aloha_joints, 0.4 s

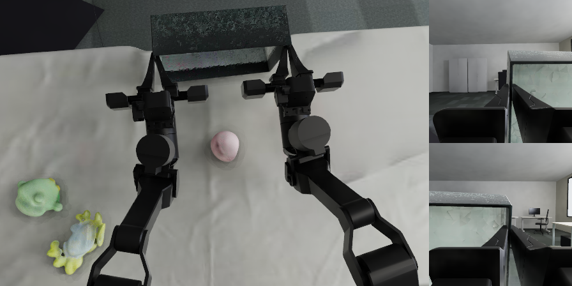R joints 12 151 101 69 11 -4, 672 -146 224, 95 -1 32, -1 -100 1, 2. L joints -16 155 108 70 -14 7, 674 107 226, 93 -1 37, 0 -100 -2, 2. Camera 204 46 944, 37 -4 -93, -11 -99 0
[-0.271, 2.714, 1.879, 1.219, -0.241, 0.114, 0.02, 0.206, 2.637, 1.766, 1.203, 0.197, -0.076, 0.02]

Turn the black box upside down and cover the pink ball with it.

[-0.276, 2.768, 1.850, 1.366, -0.238, 0.133, 0.00, 0.209, 2.695, 1.737, 1.361, 0.195, -0.090, 0.00]
